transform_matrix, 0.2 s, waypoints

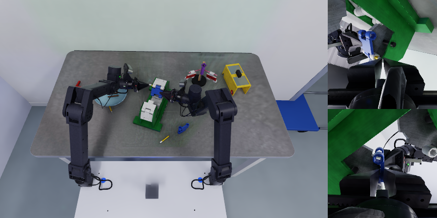R 434 -47 113, 31 95 -2, -77 27 58, 6. L 476 36 128, 19 -94 -29, 86 30 -41, 0. Camera -166 -34 928, 52 -2 -85, -1 -100 2
right matrix: -0.553 -0.773 0.312 0.434 0.165 0.266 0.950 -0.047 -0.817 0.576 -0.019 0.113; gripper: 0.006
left matrix: -0.467 0.863 0.190 0.476 0.173 0.300 -0.938 0.036 -0.867 -0.406 -0.290 0.128; gripper: 0.000

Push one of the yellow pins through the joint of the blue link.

right gripper: 0.000
left matrix: -0.466 0.864 0.192 0.475 0.173 0.301 -0.938 0.029 -0.868 -0.404 -0.290 0.129
